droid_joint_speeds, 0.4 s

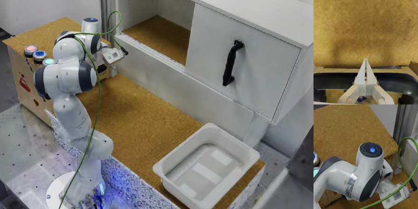R joints 14 -18 29 -132 10 114 -8, 321 321 134, -2 0 -100, -100 -2 2, 0. Camera -614 -856 1267, 59 47 -66, 66 -75 6

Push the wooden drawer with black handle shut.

[0.00, -0.20, -0.15, -0.14, 0.05, -0.06, -0.18, 1.00]
